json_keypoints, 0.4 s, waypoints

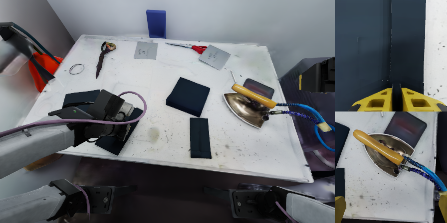R 273 -355 299, 44 -1 -90, -2 -100 1, 94. L 249 199 39, 32 -7 -94, -32 -95 -4, 9. Camera 63 12 552, 46 2 -89, 2 -100 -1
{"right": {"points": [219.4, -353.6, 406.9, 273.9, -298.2, 299.1, 271.5, -412.5, 299.7]}, "left": {"points": [210.1, 207.6, 152.8, 244.1, 185.4, 38.9, 253.3, 212.4, 40.0]}}

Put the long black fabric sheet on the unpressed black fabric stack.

{"left": {"points": [234.9, 257.5, 277.7, 284.0, 251.5, 167.9, 290.0, 270.3, 171.4]}}
